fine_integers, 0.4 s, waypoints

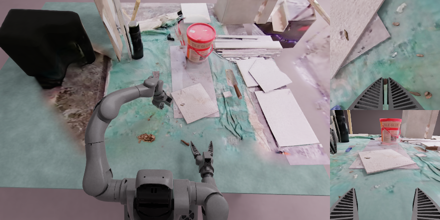R 342 -259 68, 93 1 -36, 2 -100 3, 119. L 605 9 70, 15 -8 -98, -87 46 -17, 8. Camera -88 -44 1187, 52 2 -86, 3 -100 -1
34228,-25910,6829,25859,559,17672,11910,60514,920,7007,-15761,26027,-2276,786

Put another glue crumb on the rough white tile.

34228,-25910,6829,25859,559,17672,11840,61223,-10711,6446,-14042,26131,-3699,490
